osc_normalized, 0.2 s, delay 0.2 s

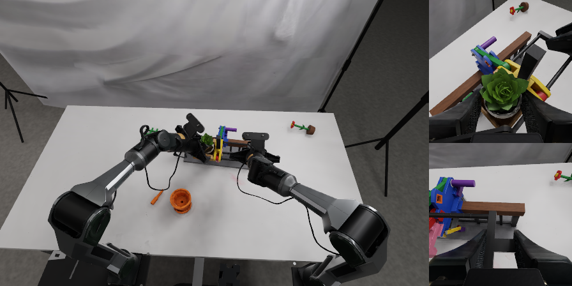R 372 -95 192, 72 -1 -69, -3 -100 -2, 33. L 374 74 226, 49 -53 -69, -75 -66 -2, 49. Camera -98 10 910, 57 4 -82, 6 -100 0

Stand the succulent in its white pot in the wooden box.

[0.000, 0.000, 0.000, 0.000, 0.000, 0.000, 0.62, 0.000, 0.001, -0.030, 0.006, 0.005, 0.002, 0.32]
